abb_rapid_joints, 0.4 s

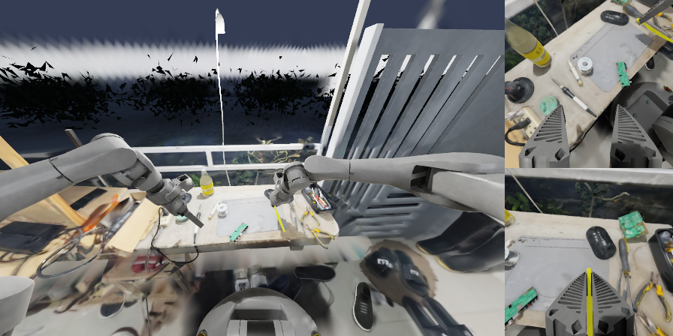R joints 29 -46 -100 -106 129 -26 -57, 578 -91 86, 43 8 -90, 19 -98 0, 9. L joints 13 79 33 -122 -72 79 -13, 458 296 136, 24 -20 -95, -65 -76 0, 119. Base. Camera 45 27 666, 84 1 -54, 1 -100 0
T_ROB_R: MoveAbsJ [29.5,-45.6,-99.6,-105.6,129.0,-25.7,-57.1], vmax, fine, tool0;
T_ROB_R: g_MoveTo 9.0;
T_ROB_L: MoveAbsJ [13.5,79.4,33.3,-122.0,-71.7,79.3,-13.3], vmax, fine, tool0;
T_ROB_L: g_MoveTo 119.1;
Set_base [0.0,0.0,0.0];

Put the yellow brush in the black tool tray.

T_ROB_R: MoveAbsJ [34.4,-50.3,-100.3,-98.9,127.7,-35.0,-47.8], vmax, fine, tool0;
T_ROB_R: g_MoveTo 0.0;
Set_base [0.2,-0.1,0.0];
